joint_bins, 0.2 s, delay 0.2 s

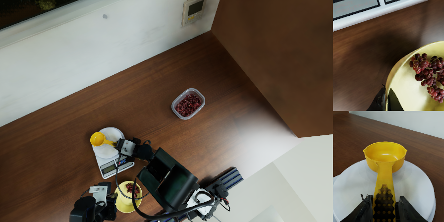R joints 23 125 30 82 -21 -5, 377 -19 64, 69 69 -21, 70 -71 0, 18. L joints -36 75 28 -19 9 -13, 192 77 47, 22 -36 -91, -42 -87 24, 4. Camera 232 -195 737, 26 -14 -96, -48 -88 0

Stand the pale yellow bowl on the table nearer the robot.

128 127 128 126 129 127 141 128 128 127 128 127 126 113
